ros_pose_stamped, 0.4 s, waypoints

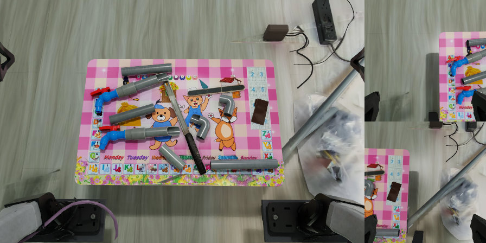R 281 -348 310, 46 2 -89, 4 -100 -1, 90. L 277 353 320, 49 1 -87, 0 -100 -1, 90. Camera 55 7 715, 27 0 -96, 0 -100 0
right_pose: {position: {x: 0.2806, y: -0.3480, z: 0.3103}, orientation: {x: -0.971, y: -0.017, z: -0.238, w: 0.007}}
right_gripper: {position: 0.0896}
left_pose: {position: {x: 0.2767, y: 0.3532, z: 0.3199}, orientation: {x: -0.967, y: 0.000, z: -0.255, w: 0.003}}
left_gripper: {position: 0.0896}

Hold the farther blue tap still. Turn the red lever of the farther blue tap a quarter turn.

right_pose: {position: {x: 0.2913, y: -0.3220, z: 0.2998}, orientation: {x: -0.960, y: -0.075, z: -0.269, w: 0.021}}
right_gripper: {position: 0.0355}
left_pose: {position: {x: 0.2834, y: 0.3471, z: 0.3114}, orientation: {x: -0.960, y: 0.031, z: -0.278, w: -0.018}}
left_gripper: {position: 0.0305}
